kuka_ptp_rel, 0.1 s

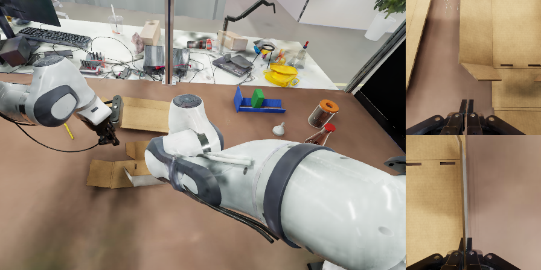R joints -77 -47 126 -110 52 129 108, 355 -35 55, -3 0 -100, -100 -5 3, 4. L joints -3 26 -27 -127 -3 158 63, 495 211 72, 2 -26 -97, -100 -7 0, 5. Camera 3 2 717, 63 -16 -76, -9 -99 13

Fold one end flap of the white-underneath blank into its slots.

R: GRIP(0.0)
L: PTP_REL {A1 2.11, A2 0.55, A3 -0.61, A4 1.43, A5 -1.21, A6 -4.06, A7 1.75}
L: GRIP(41.6)
